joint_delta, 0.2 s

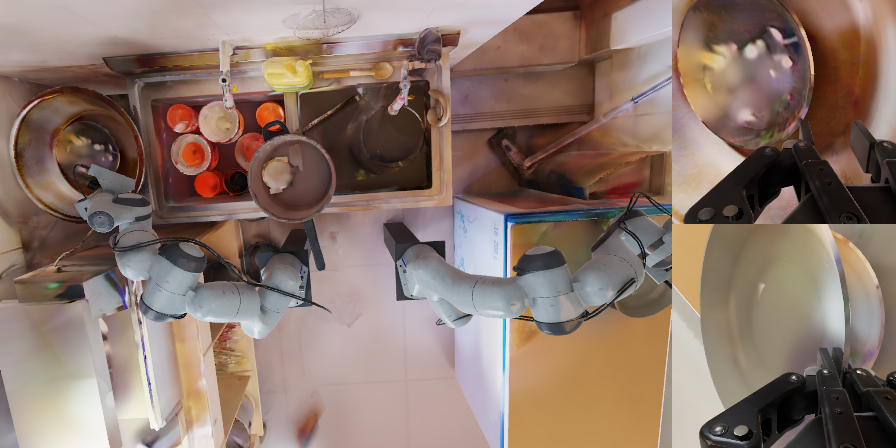R joints -61 27 -20 -97 -37 125 2, 16 -971 244, -58 -23 -78, 68 40 -62, 6. L joints 53 36 1 -113 -26 177 -68, 388 869 70, 28 36 -89, -49 -74 -46, 34. Camera 453 31 1525, -18 1 -98, -7 -100 0

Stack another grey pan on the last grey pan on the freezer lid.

R488522509539519492464494 L500500500500500500500501
